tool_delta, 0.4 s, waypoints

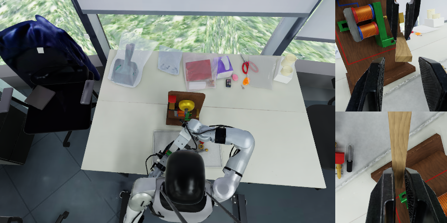R 81 897 299, -11 97 20, -80 -20 56, 11. L 34 910 238, 57 -12 82, 82 19 -54, 33. Camera 1038, -1 91 41, 100 1 0

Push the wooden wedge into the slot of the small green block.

R500500500500500500489 L496502526499497500499
